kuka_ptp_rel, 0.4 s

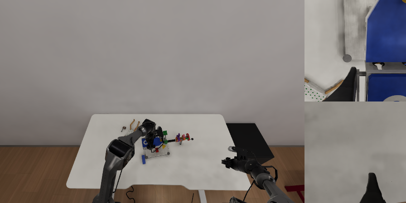R joints -24 68 -21 29 25 -38, 220 -358 184, 41 0 -91, -16 -98 -7, 42. L joints -29 124 -88 3 58 48, 369 111 127, -1 3 -100, -98 -19 0, 84. Camera -49 76 1019, 67 2 -75, 1 -100 -2

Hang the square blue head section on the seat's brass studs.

R: GRIP(42.9)
L: PTP_REL {A1 0.00, A2 -0.10, A3 0.09, A4 0.02, A5 -0.01, A6 -0.02}
L: GRIP(41.9)
